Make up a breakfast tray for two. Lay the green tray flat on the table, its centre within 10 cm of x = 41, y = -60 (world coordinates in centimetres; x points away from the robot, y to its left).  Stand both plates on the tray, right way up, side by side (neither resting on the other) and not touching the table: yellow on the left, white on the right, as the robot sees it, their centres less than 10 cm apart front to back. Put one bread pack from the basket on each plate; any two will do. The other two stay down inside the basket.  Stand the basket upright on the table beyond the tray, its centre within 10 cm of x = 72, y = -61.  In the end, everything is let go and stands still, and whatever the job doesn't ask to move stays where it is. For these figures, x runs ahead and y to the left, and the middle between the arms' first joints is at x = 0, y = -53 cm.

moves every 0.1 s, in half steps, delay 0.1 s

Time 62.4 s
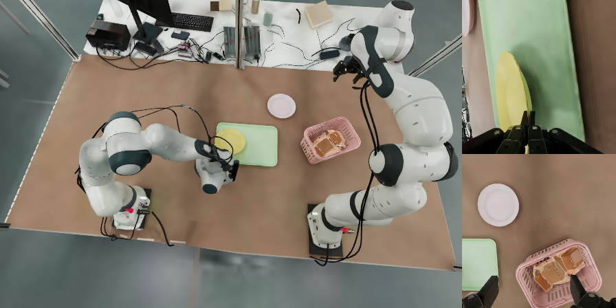C570 R630715416498600498600502496079e631651297 L499807367522564573481577439015e417667321

R451578478521468479500 L495498486500500500531
R451576478521468479500 L489490469500500500519
R454576481521468479500 L485484456500500500507
R452576482520468478492 L476458464
R452574485520468478492 L465430478
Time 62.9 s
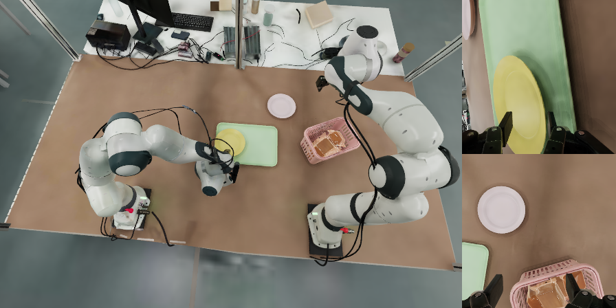C570 R619730417508599512599491513079e628650290 L501806362524564573481577439046e416666320

R452572485519468476492 L456406495
R451572487519470476495 L440392511492492500500
R451570490519472476495 L428390518484490498500
R449570491519474476500 L419396523479488498500
R448570492517474475500 L406406530476488498500
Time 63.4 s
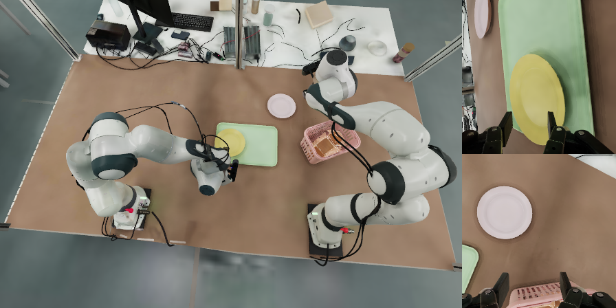C570 R608744417518595525592475530066e626649289 L497791364523565572487576436046e406659315

R443574497516474476500 L402416531476486498500
R441578502516474476500 L399424531475486497500
R439582506514476478492 L399430531476486495500
R439586509514476478492 L399434531475486494500
R438586511513476479492 L398438530475486494500
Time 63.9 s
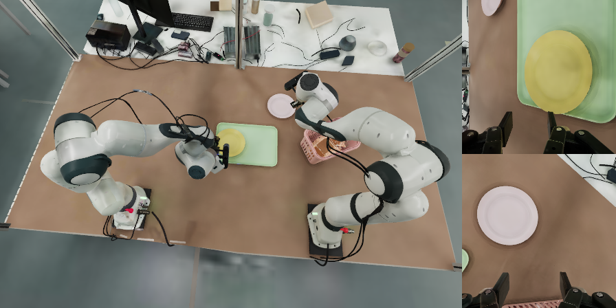C570 R599756417527589536581458541062e624650292 L485780371520573565495567426046e391651310

R436586512512476478495 L398442530475486494500
R435586511510476476495 L398444530476486493500
R435584513512476475500 L401446530477486491500
R433582518512478475500 L402450529477486491500
R435580522510478473500 L402452529477486491500
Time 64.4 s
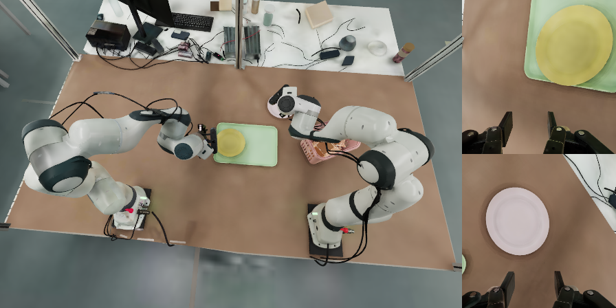C570 R588773418535580549564442549053e621655305 L468771380515582555507555417046e376648303

R435580525512480472500 L402452529479486490500
R437582528512480472487 L404456527479486490500
R439584529510480470487 L406458524479486490500
R440586530510482470488 L409460522479486490500
R450590535509486477500 L411464520480486491500
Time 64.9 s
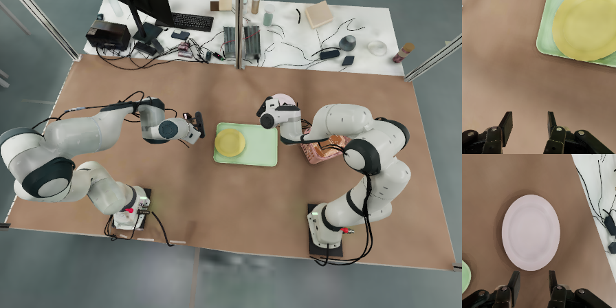C570 R578787420542570558545428553040e615663318 L451765390511588546519544412046e365647298

R459596538507490485500 L411466517480486491500
R466598539507494490500 L414468515480486491500
R476576535504496493500 L435474505483490491500
R483546525504498496500 L435476505483490491500
R487518518 L431478506480490491500
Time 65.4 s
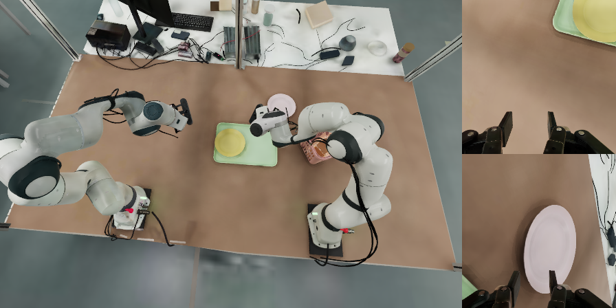C570 R573803425544566560538425554040e608674329 L436761396508592539530535411046e356648296

R490500513507498499500 L428478509480488491500
R493492510507498499500 L443478508483492491500e461508477
R494494506506498497500 L453476507486494491500e468508478
R496496504 L460478505489496491500
R494496503 L462480507490494493500
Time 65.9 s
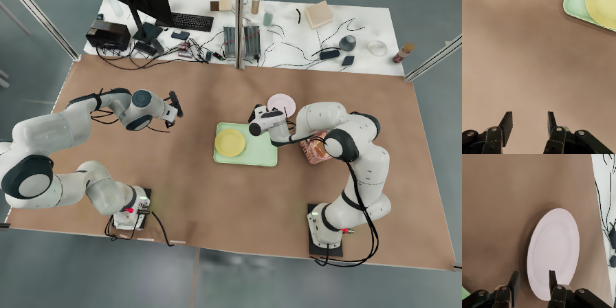C570 R572804426544566561538425554040e608676331 L425760399506595531537527411046e352649295

R494496503 L462482507490496493500
R494496503 L467482504493496493500
R494496503 L475482503493498493500
R494498503 L479482501494498491500
R494498503 L480480500494500491500
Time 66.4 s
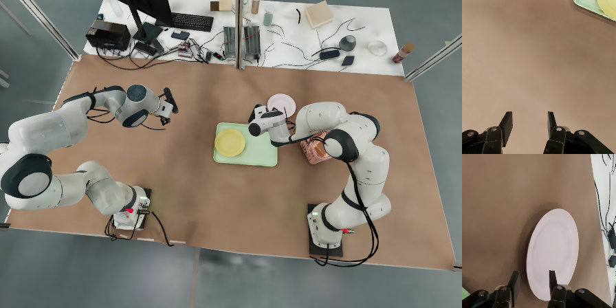C570 R572803426544565561537424554040e607676331 L419760401504596528542524412046e351649295

L480480500494500491500
L480480500494500491500
L487480498494502491500
L493482496494502491500
L497482494497504491500
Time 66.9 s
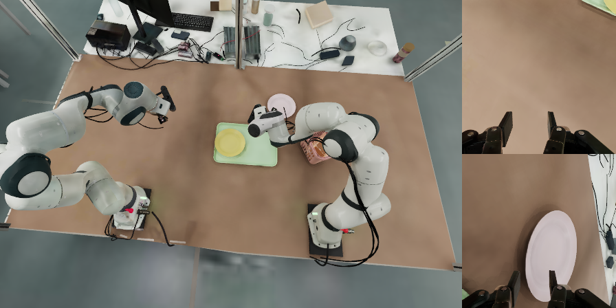C570 R572803426545564562537423553040e607676330 L415760402504596526544522413046e350649295

L500484494497504491500
L500484494497504491500
L500484494497504491500
L500484494497504491500
L500484494497504491500
L500484494497504491500
L499484496499504493500
L497488494
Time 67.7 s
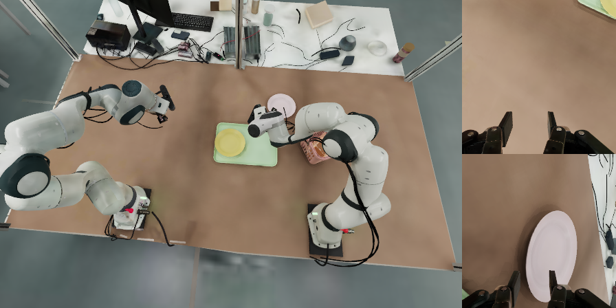C570 R572803426545564562537423553040e607676331 L415759402506597525543520412046e350650294

L497494494
L500500494
L500504494
L500504494
L500504494
L500504494
L500504494
L500504494
L500504494
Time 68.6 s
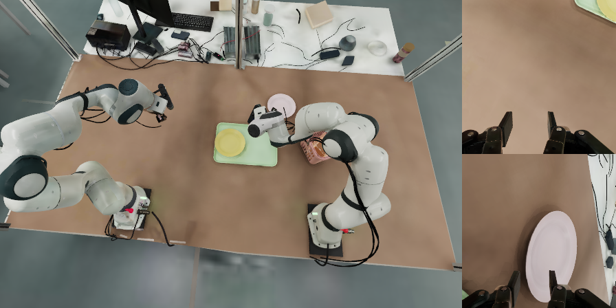C570 R571803426545564562537423553040e607676331 L415757402507597525543520412046e348650293

L500504494
L500504494
hold
hold
hold
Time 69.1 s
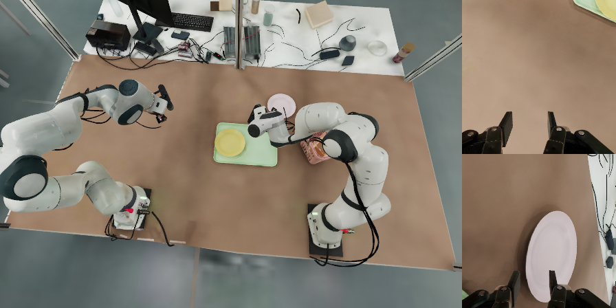C570 R571803426545564562537423553040e607676331 L415758401507597524543519412046e348650293

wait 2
R503512500
R504524501
R504536501
R503542503
R504538507
R504530513
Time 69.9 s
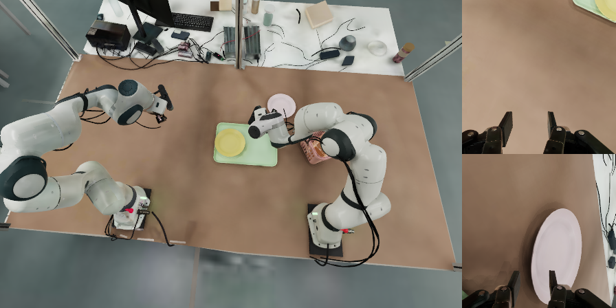C570 R573809426545564562536423553040e606679333 L415758401508597525543519412046e348650293

R505518517
R505510520
R507508521
R508508520
R508510520
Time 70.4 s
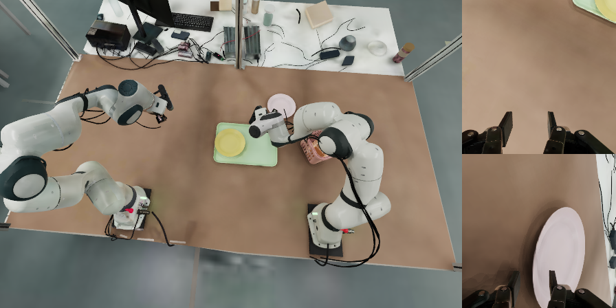C570 R575811429546563563536422552040e606681335 L415758401508597525543519412046e348650293

R508512520
R508512520
R507512518497498506500
R507510516497498506500
R507510516497498506500
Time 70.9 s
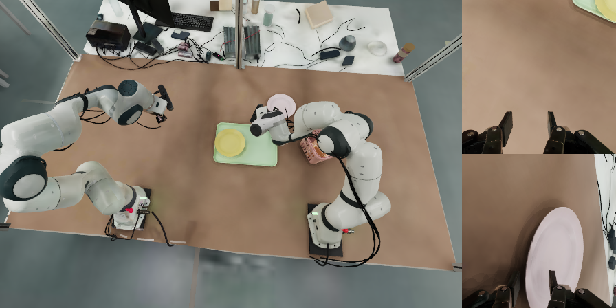C570 R577812433546562563536422551040e606683336 L415758401508597525543519412046e348650293

R508512514496498504500
R507514513496498504500
R504514510496498504500
R503514506496498504500
R500514503496498504500
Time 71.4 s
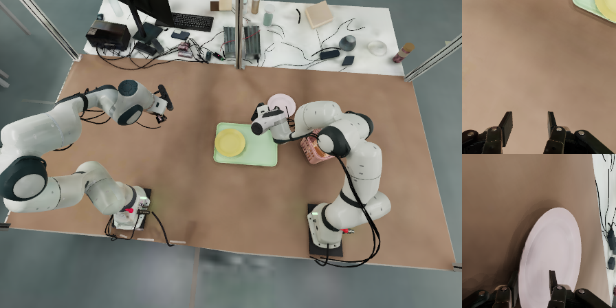C570 R578812435546562563536422551040e607683336 L415758401508597525543519412046e348650293

R500514500494498503500
R500514500494498503500
R500514500494498503500
R500514500494498503500
R500514500494498503500
R500514500494498503460
R501512499494498503460
R500512497494498503462
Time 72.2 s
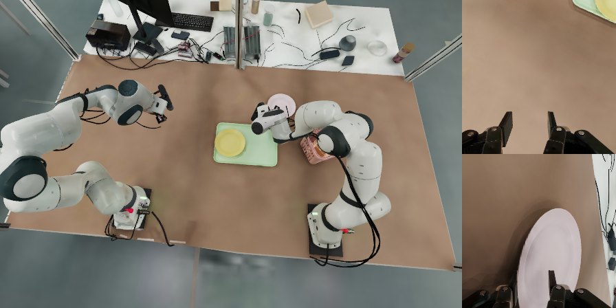C570 R578813435545563563537422551020e607683337 L415758401508597525543519412046e348650293

R500504500496498501480
R499498501499498501495
hold
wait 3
R497500497
R497500497
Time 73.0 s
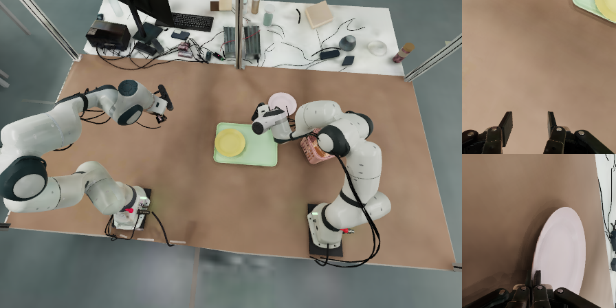C570 R579813436545563563537423551005e607684337 L415758401508597525543519412046e348650293

R497470494
R496438493
R481412457496496501496
R468392419496494501496
R466404388496492501500
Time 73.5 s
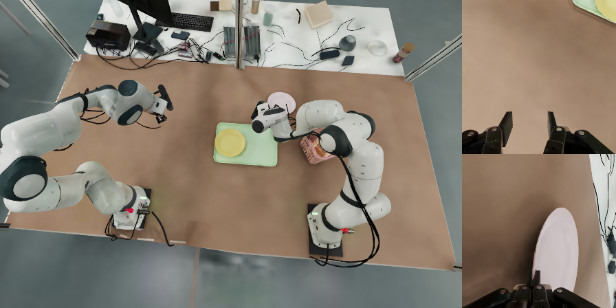C570 R575807435542564564537424553003e608680335 L415758401508597525543519412046e348650293

R475418371497492497500
R486434371497492497500
R500450397
R498456401500496497498
R494460402501496499498
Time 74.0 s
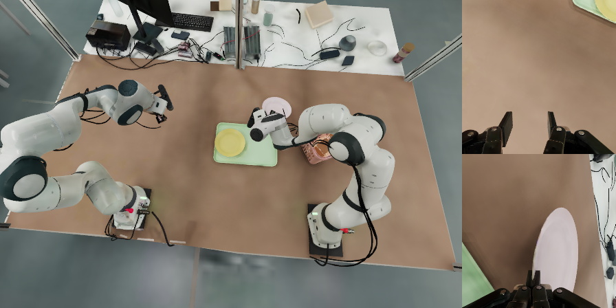C570 R567799418537566565531425558003e609670325 L415758401508597525543519412046e348650293

R487462392503496500498
R491462408
R491460405506498500498
R493460404506498500498
R490462395506496500498
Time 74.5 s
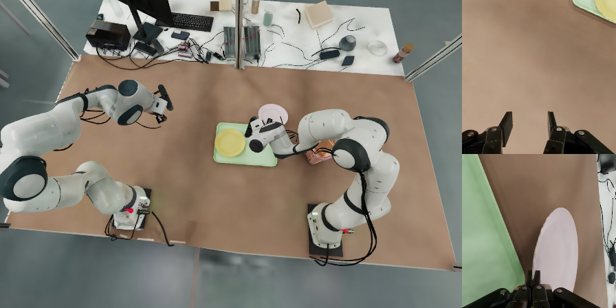C570 R561799406532567567528426561003e608666320 L415758401508597525543519412046e348650293

R497464411
R497464411507498499498
R497466408507498499498
R493468401507498499498
R501468415507500499498
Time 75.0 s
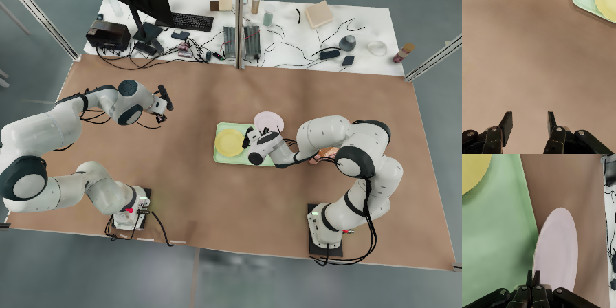C570 R554799390526568569524427564003e606663314 L415758401508597525543519412046e348650293

R501470415509500497498
R501472415509498497498
R497476405509498497498
R504474421510500499498
R504482424511502497498
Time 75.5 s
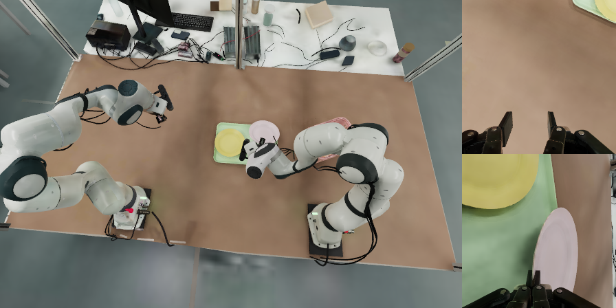C570 R548801375522568570519427565003e604661310 L415758401508597525543519412046e348650293

R506490432511504497498
R506494435510504499498
R508500439509504497498
R510502451507506499498
R515508466507508499498
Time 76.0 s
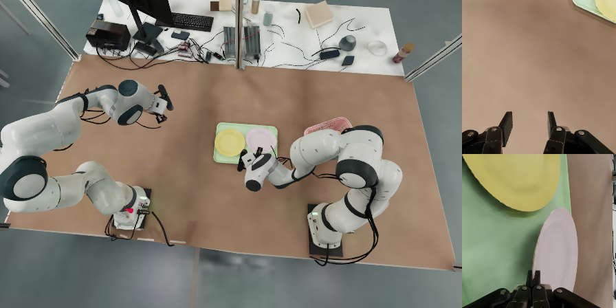C570 R544802365519567572517425564003e601661308 L415758401508597525543519412046e348650293

R519514479506510497498
R520514486506510497498
R518514490506508497498
R513506496507508499498
R510504499508506500498
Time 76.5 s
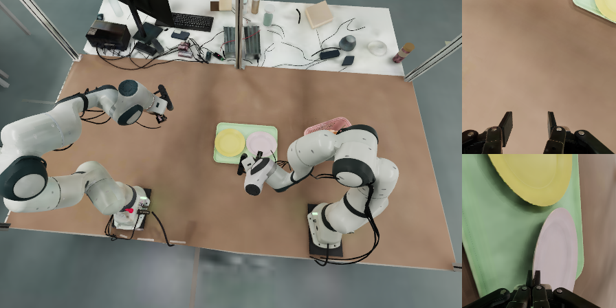C570 R545806361521567571517426565003e599663309 L415758401508597525543519412046e348650293

R506502503508506500498
R504504504508504500498
R504506504508504500498
R504504504508504500498
R506504503508504500498
